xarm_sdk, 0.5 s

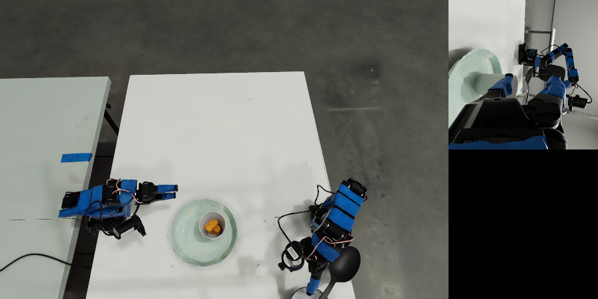R -160 -207 148, -45 35 -82, 83 50 -25, 50. L 28 125 157, 13 -94 -31, 5 -30 95, 48. Camera -198 -32 844, 47 2 -88, 4 -100 -1
right.set_servo_cartesian([-160.4, -207.4, 147.7, -163.4, -30.9, 112.4])
right.set_gripper_position(374)
left.set_servo_cartesian([27.5, 125.4, 157.3, 107.8, 0.7, 8.0])
left.set_gripper_position(359)

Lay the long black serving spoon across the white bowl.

finish()
